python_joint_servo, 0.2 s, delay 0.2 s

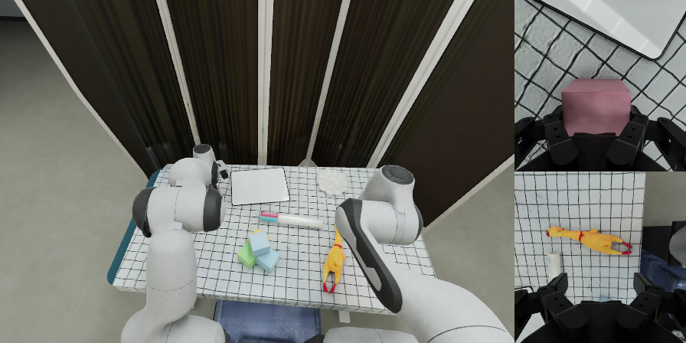R joints 0 -42 -1 -153 0 112 46, 331 -257 321, 1 1 -100, -100 3 -1, 85. L joints -4 35 9 -108 -8 143 21, 633 308 50, 1 0 -100, -82 -57 0, 66. Camera -44 38 1094, 62 4 -78, 7 -100 0
right.servo_j([-0.008, -0.725, -0.016, -2.675, -0.002, 1.963, 0.803])
right.gripper.move(0.085)
left.servo_j([-0.062, 0.618, 0.160, -1.882, -0.147, 2.494, 0.362])
left.gripper.move(0.066)

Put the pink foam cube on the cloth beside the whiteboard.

left.servo_j([-0.065, 0.616, 0.161, -1.880, -0.145, 2.482, 0.359])
left.gripper.move(0.085)
